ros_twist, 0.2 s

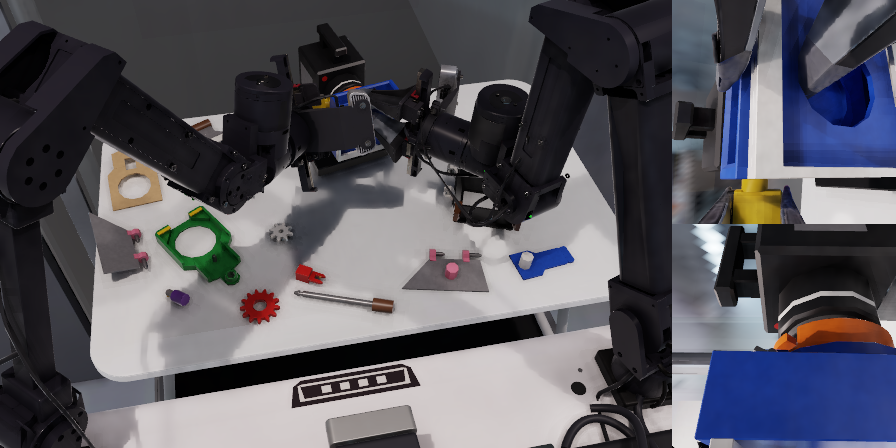R 390 -91 142, 69 73 1, 2 -1 -100, 27. L 402 -25 141, 80 -49 -34, -43 -9 -90, 26. Camera -271 78 698, 64 -12 -76, -19 -98 0

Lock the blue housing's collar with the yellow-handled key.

right_twist: {linear: {x: 0.000, y: 0.000, z: 0.000}, angular: {x: 0.00, y: 0.00, z: 0.00}}
right_gripper: {position: 0.015}
left_twist: {linear: {x: 0.003, y: 0.001, z: 0.006}, angular: {x: -0.14, y: 0.66, z: -0.01}}
left_gripper: {position: 0.014}
